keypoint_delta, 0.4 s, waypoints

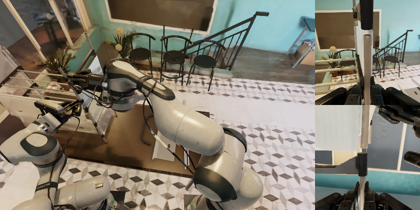R -395 434 505, -98 -5 17, -18 6 -98, 12. L -403 592 506, 36 22 91, 93 0 -36, 14. Camera 1116, 0 78 63, 100 0 0

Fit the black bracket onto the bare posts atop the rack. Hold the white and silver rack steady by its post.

R500504500497501488502499512 L500500500487500505512500495
